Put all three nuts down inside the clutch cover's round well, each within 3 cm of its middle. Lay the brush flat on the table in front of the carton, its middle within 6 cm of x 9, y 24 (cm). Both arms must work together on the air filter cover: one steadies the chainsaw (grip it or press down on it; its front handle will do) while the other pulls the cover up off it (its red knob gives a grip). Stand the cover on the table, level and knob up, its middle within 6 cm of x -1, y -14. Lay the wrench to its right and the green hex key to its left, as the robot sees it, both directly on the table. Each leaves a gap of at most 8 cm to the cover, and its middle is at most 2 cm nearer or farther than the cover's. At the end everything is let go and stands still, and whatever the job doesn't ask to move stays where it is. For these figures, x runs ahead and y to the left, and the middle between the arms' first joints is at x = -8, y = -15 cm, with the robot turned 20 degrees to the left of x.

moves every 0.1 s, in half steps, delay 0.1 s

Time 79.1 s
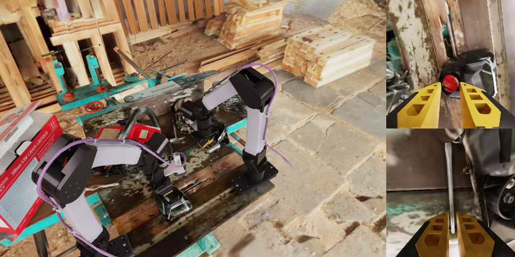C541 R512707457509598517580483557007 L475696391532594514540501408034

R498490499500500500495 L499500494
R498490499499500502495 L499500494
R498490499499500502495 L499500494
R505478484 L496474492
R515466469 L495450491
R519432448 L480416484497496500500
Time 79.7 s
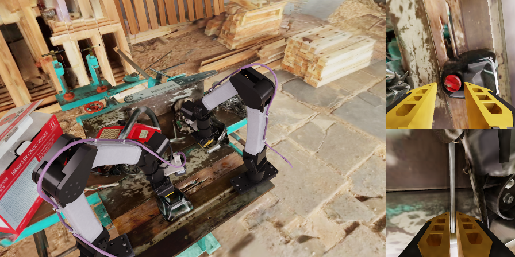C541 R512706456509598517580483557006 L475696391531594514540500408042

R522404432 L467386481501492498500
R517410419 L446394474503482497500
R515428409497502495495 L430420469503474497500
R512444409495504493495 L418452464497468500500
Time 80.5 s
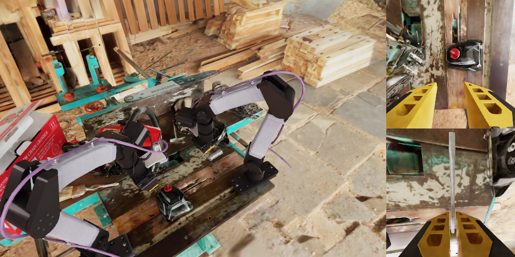C541 R511692432507598518577484562006 L460679385530594519558499418042

R515468412500528497495 L408482458499462504500
R516470417498534499495 L411484458498464506500
R514472416498540499495 L412486456498466506500
R514476413497544500495 L414486453496468505500
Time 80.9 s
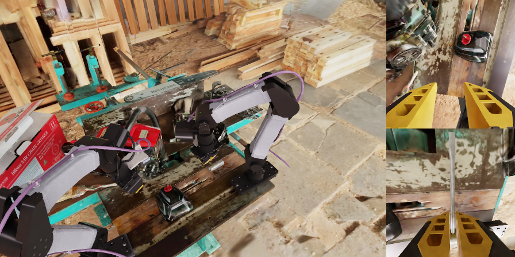C541 R511691417508598519581482557006 L447675381525593525573499431042

R514480408496546499495 L414488450496468505500
R518486406494548495495 L418488448496470505500
R520488406494548492495 L424490448496474505500
R520488406494548492495 L427490448496478502500
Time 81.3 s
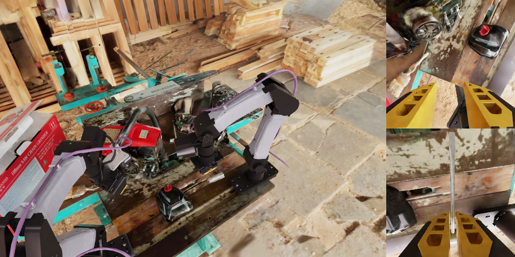C541 R511691403508598518589485544006 L433673377518594529586499449042

R521492408494548492495 L428488446496478502500
R521496411494548492495 L431484446497478500500
R521496424495544491495 L446480453500486500500
R516510443494534492495 L455476460503490500500
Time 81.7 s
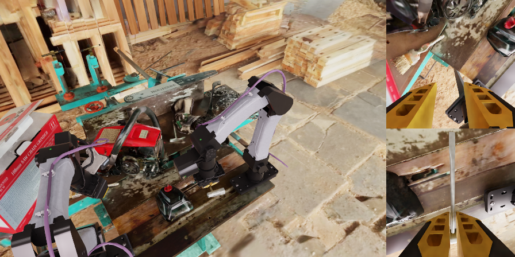C541 R512692389511598516595485528006 L419673371510595529595499469042

R511524458494526492495 L461472468506494499500
R508518471494516495495 L479474478507500501500
R511526480495510493495 L497478487507508501500
R516528490494506492495 L514480493507512501500
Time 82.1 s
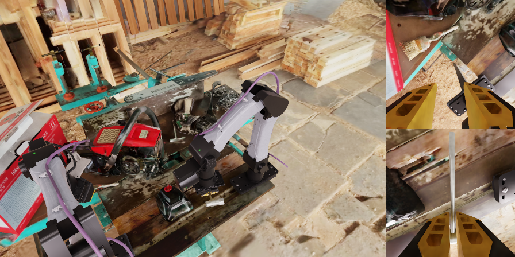C541 R512696384511598514597486518006 L410672366507595530598500480042

R519534495496504489495 L514480496508510499500
R518526494495504491495 L511480496508508499500
R514520493495504491495 L510480498507506501500
R514516493495504491495 L510480498507506501500
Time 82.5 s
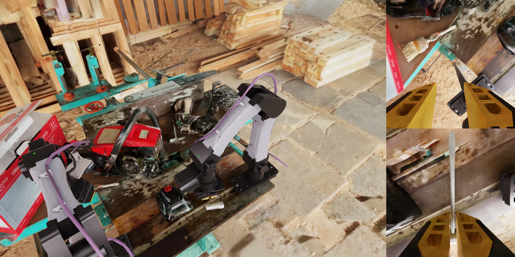C541 R512700384511598514598486517006 L411672366508595529597499477042

R518518494495502491495 L510480498507504501500
R519518495496502489495 L508480496507504501500
R521518496496502489495 L508480496507504501500
R519516495496502489495 L508480496507504501500
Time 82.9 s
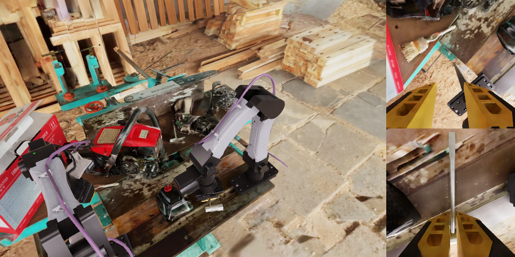C541 R511704383511598514598487517006 L411672366508595529597499477042

R519510495496502489495 L510480498507504501500
R519504495496502489495 L510480498507504501500
R519500495496502489495 L507486498506504499500
R521498496496502489495 L507488498506504499500
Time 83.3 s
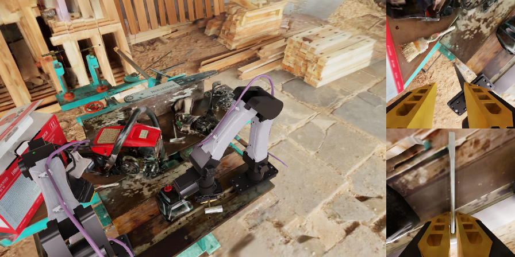C541 R511705383510599513598488517006 L411671366508595530597499476042

R523498498496502489495 L507488498506504499500
R523498498497502487495 L507488498
R523498498497502487495 L505488497
R523498498497502487495 L505488497
R523498498497502487495 L505488497
R523498498497502487495 L505488497
R523498498497502487495 L504488498
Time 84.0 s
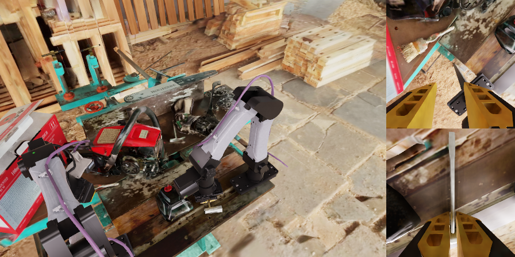C541 R511706383510599513598488516006 L412671366509595530597499476042

R521498499497502487495 L504488498
R520498501498500490495 L504490498
R516496503499500492495 L504492498
R513496506501500493495 L504492498
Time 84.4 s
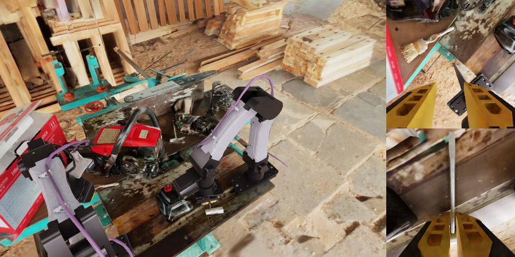C541 R512706382512599511598486516006 L412670366509595530597499475042

R515496507502500494495 L504492498
R514496509502500494495 L504492498
R514496509502500494495 L503494500
R514496509502500494495 L500494500
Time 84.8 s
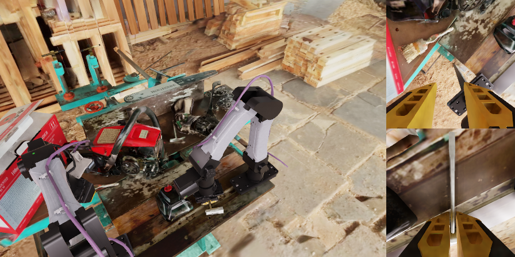C541 R512706382513599510598486516006 L412670366509595531597499475042

R514496509502500494495 L500494500
R514496509502500494495 L500494500
R512496507502500494495 L502494501
R509496505 L502496501
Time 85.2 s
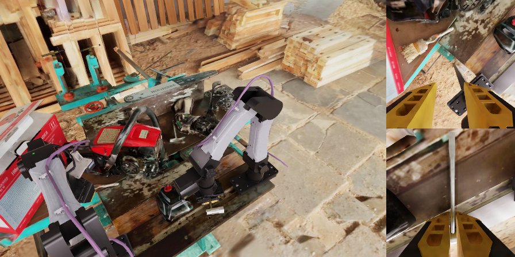C541 R513706382514598511597485516006 L412670366509595531597499475042

R505496504 L501496498
hold
hold
hold
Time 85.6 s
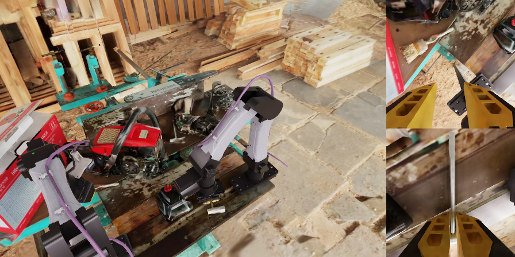C541 R514706383515598512597483516006 L412670365509595531597499475042

hold
hold
hold
hold
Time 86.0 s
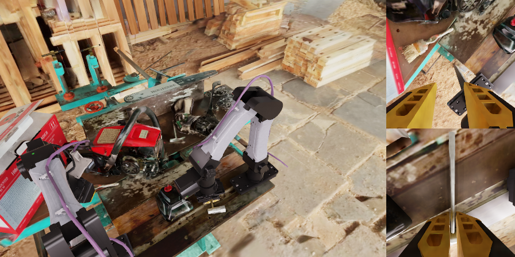C541 R514706383516598512597483516006 L412669365509594532597499475042

hold
hold
R498498499499500502517
R498498499499500502517
R498498499499500502514
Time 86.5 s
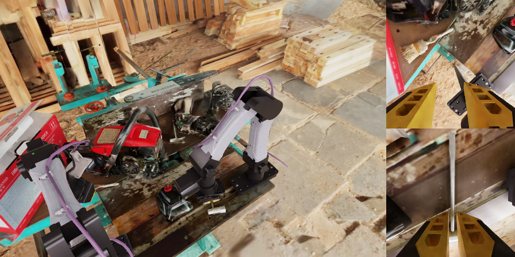C541 R514706383516598512597482516015 L412669365509594532597499475042

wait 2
R496500499
R497474500
R500450503
R498412512
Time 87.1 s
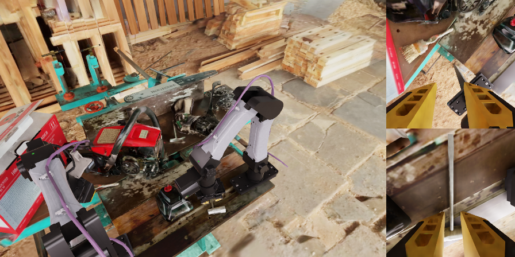C541 R515704383516598512597482516022 L412669365509594532597499475042

R494386521
R488402547500496503500
R492432573502492501500
R496460587504488498500
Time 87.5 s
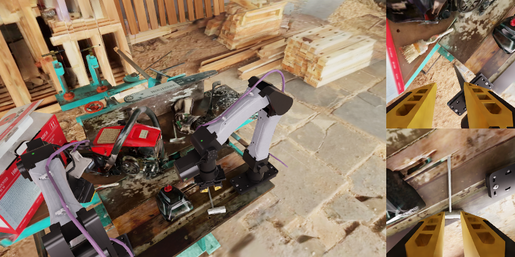C541 R513690387513599508598486515022 L412669365509594532597499475042

R489472589504484501500
R482478591505480507500
R478482593505480509500
R475484596505480509505
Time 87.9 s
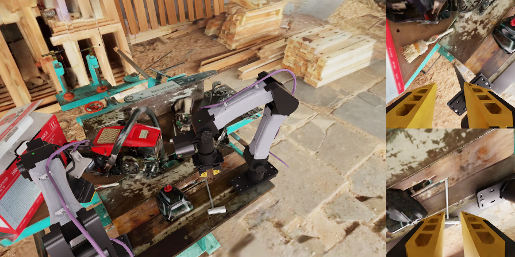C541 R512685400512599506598487516022 L412669365509594532597499475042

R477486598506478508505
R475486596506478508500
R471482598508476509500
R463478599508476512500
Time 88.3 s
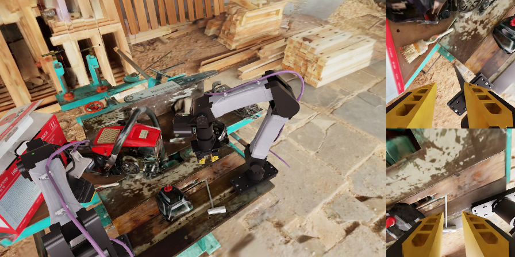C541 R512684414511599504597488519026 L412669365509594532597499475042

R456474601509476515500
R455476603509478515500
R455480605510478513500
R454484604510478513500
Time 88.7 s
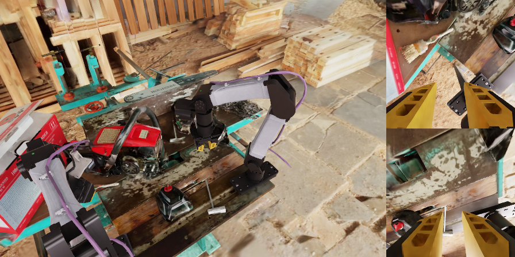C541 R510681427507600503597492524026 L412669365509594532597499475042

R448486607509478515506
R441488610509480515506
R438492610507482516500
R434498609509480518500
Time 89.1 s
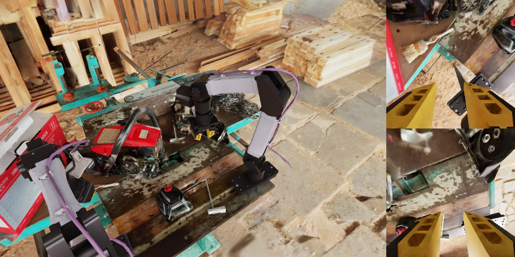C541 R508679441505600503595494529032 L412669365509594532597499475042

R431502609510480519500
R428502607512480520500
R423508607513480519500
R420512607516480518500
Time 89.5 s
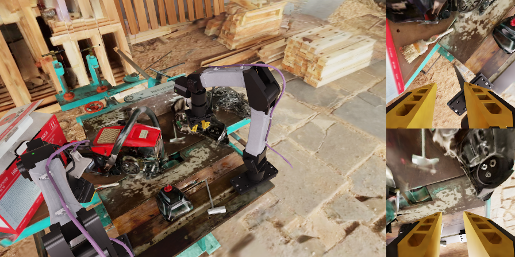C541 R503679454503600504593496536032 L412669365509594532597499475042

R418516609516482518500
R418520609516482518500
R417520611518484520500
R417522611518484520500
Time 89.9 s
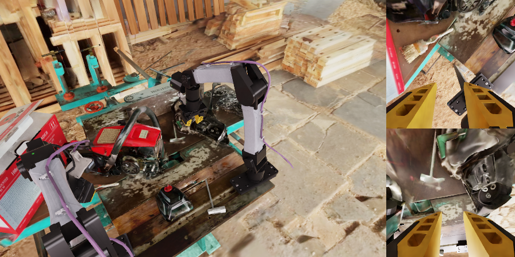C541 R496682466500600505591498542032 L412669365509594532597499475042

R417524608518484520500
R418524609519484518500
R422524604517484517500
R434518583516488515500
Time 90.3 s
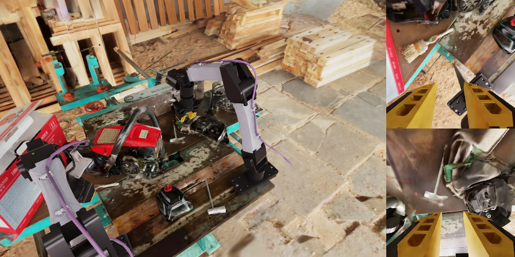C541 R489686477496600508587500549032 L412669365509594532597499475042

R446524569513490513500
R452530559510492510500
R453534560510494510500
R457534555510496510500
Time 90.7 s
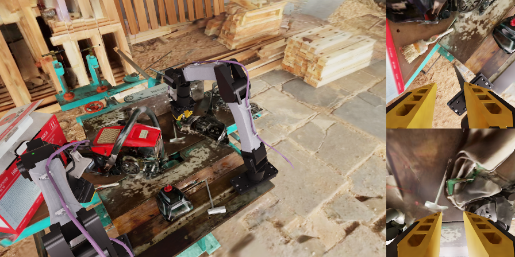C541 R485689483495600509585500553032 L412669365509594532597499475042

R464530548508498509500
R465526543508498509500
R466524539508498509500
R468528536506500508500
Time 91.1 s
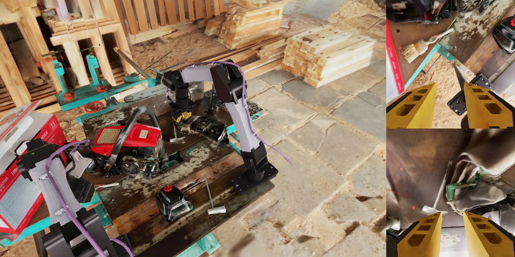C541 R484692485496600507584500554032 L412669365509594532597499475042

R470528537506500508500
R470530537506500508500
R471524536508500509500
R470518537508500509500
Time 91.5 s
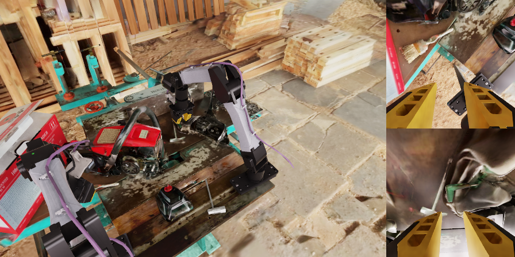C541 R484695484498600505584499554032 L412669365509594532597499475042

R470514537510500510500
R470514537510500510500
R470514537510500510500
R471514536510500510500
R471514536510500510500
R471514536510500510500
R471514536510500510500
R469514534510500510500
R471512533508500509500
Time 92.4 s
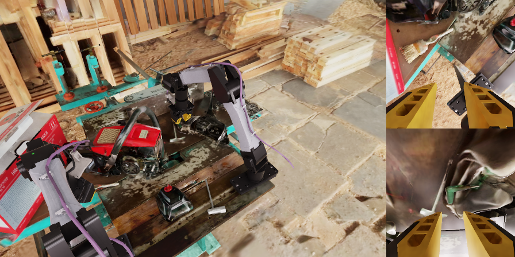C541 R484696485497600506584499554032 L412669365509594532597499475042

R477506525506500508500
R481500520506500508500
R485500519506500508500
R485500519506500508500
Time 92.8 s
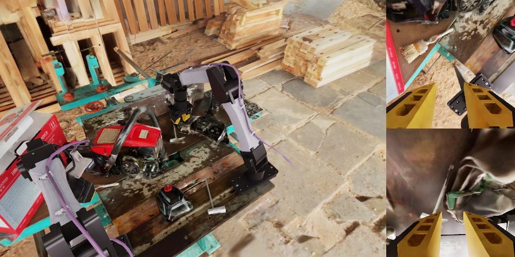C541 R483697487496600506584500554032 L412669365509594532597499475042

R486500517506500505500
R486500514506500505500
R486500514506500505500
R486500514506500505500
R486500514506500505500
R486500514506500505500
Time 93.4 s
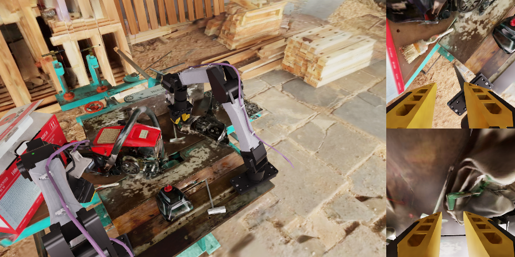C541 R482697487495600507584500554032 L412669365509594532597499475042

R487502513505500504500
R491502511
R494502508
R496502505
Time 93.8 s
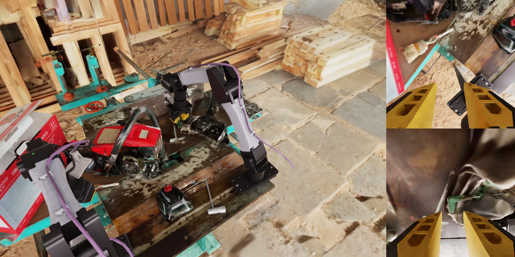C541 R481697488494599509584501554032 L412669365509594532597499475042

R496502505
R497502503
R496506502500498500500
R496512499498496499500
R497514497
R497518497497494497500
R498518496497494497500
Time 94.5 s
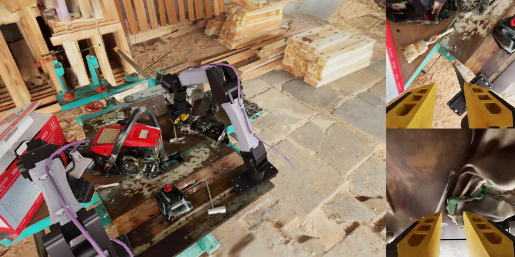C541 R481698489494599508584501555032 L412669365509594532597499475042

R498518496497496497500
R498518496
R499520494497498497500
R499520494
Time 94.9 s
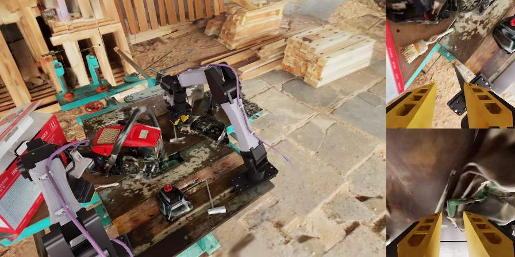C541 R481700488495600507583500556032 L412669365509594532597499475042

R502524491494498495500
R504526493494498495500
R505524491494498495500
R504520493495498496500
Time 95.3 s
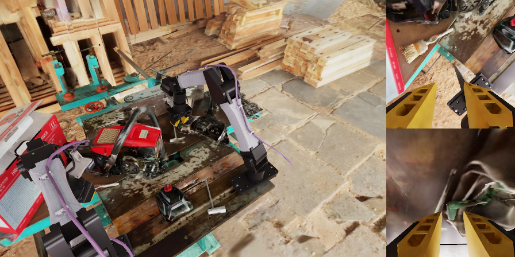C541 R481702488496600506583500556032 L412669365509594532597499475042

R503522490494498495500
R503526490494500495500
R505528488492500494500
R500500500500500500500
hold
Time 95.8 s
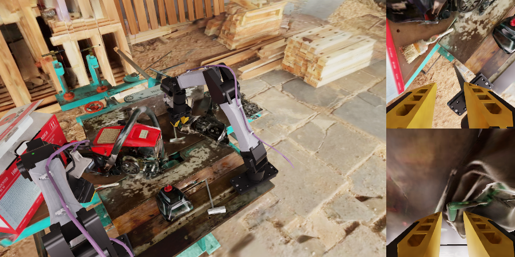C541 R481703488496600506583500556032 L412669365509594532597499475042

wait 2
R498494496505502494500
R498484496512504489500
R497472497521508481495
R494458498529510474495
R497456497530512473495
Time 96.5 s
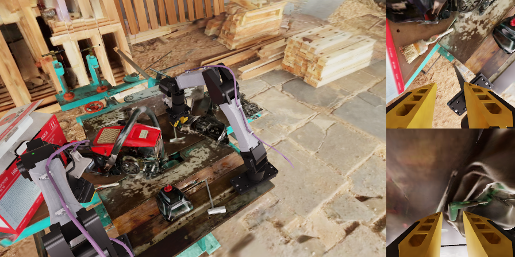C541 R480702488499599510583495556029 L412669365509594532597499475042

R510464498526512472500
R524486499516512474500
R531498500509510476500
R528508497504508480500
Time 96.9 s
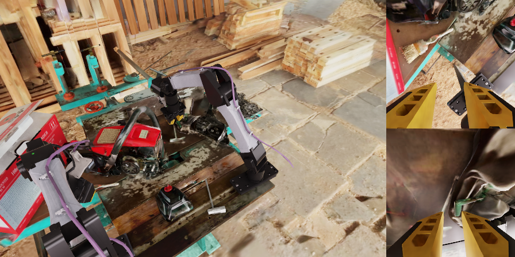C541 R477698488506598521583484553026 L412669365509594532597499475042

R525516495501506480500
R522518495500506482500
R521518494498504483500
R518510494500504484500
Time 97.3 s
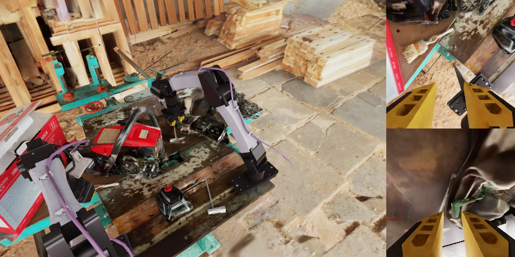C541 R478700488510598520584481552026 L412669365509594532597499475042

R518504494501504486500
R517500496502504488500
R517498496502504488500
R517498496502504488500
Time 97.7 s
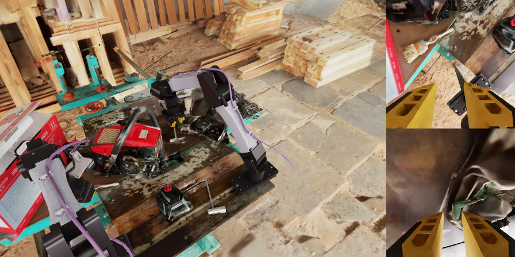C541 R478701488511598519583481552026 L412669365509594532597499475042

R517498496502504488500
R518498494502504488500
R517498496502504488500
R514498496503502490500
R514500496502502491500
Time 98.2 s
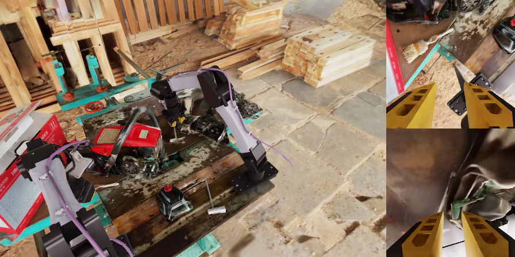C541 R479701488512597519584480551026 L412669365509594532597499475042

R512500495502502491500
R512500495502502491500
R512500495502502491500
R512500495502502491500
R512500495502502491500
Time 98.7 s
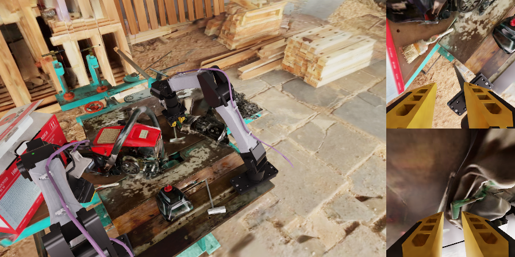C541 R479701488512597519584479551026 L412669365509594532597499475042

R512500495502500491500
R509502495501500493500
R508502496
R505502497
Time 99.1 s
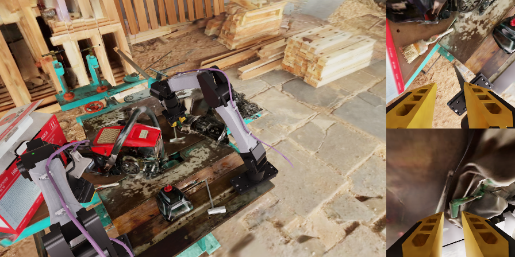C541 R480701488515597521583476550026 L412669365509594532597499475042

R505502497
R505502497
R505502497
R505502497
R505502497
R504502498
R503502497
R505508497497500497500
R507514495495500496500
R507516495495500496500
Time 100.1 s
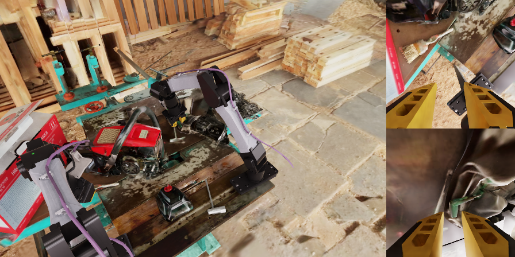C541 R480701488516597521583476550026 L412669365509594532597499475042

R509520495494500495500
R511520493494500495500
R509518495494500495500
R507518498495500496500
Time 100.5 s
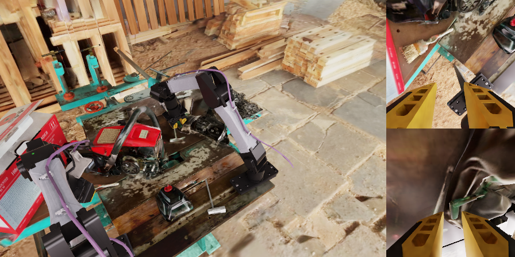C541 R481703487518597519583475550026 L412669365509594532597499475042

R505518497
R504518498497500497500
R504516498
R504518498495500496500
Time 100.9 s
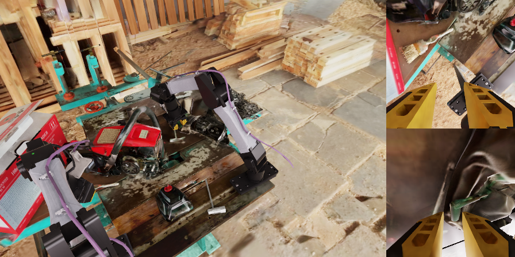C541 R482705486520596517582474551026 L412669365509594532597499475042

R507520498
R507520498
R505520497495500496500
R505524497495500496500
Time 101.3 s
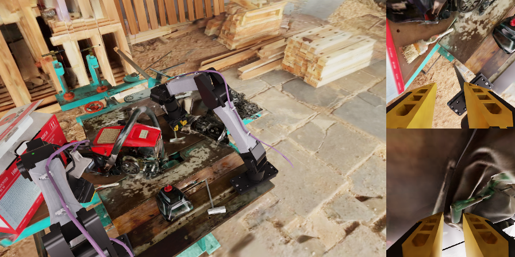C541 R482706486521596517582474551026 L412669365509594532597499475042

R507526495494500495500
R500500500500500500500
hold
hold
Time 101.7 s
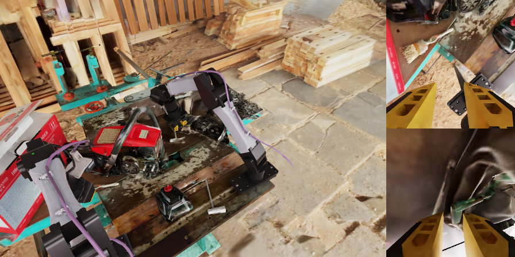C541 R482706486521596517582473551026 L412669365509594532597499475042

hold
R500506500500500500484
R500510500500500500484
R497512497497500503482
R500514497497502503489
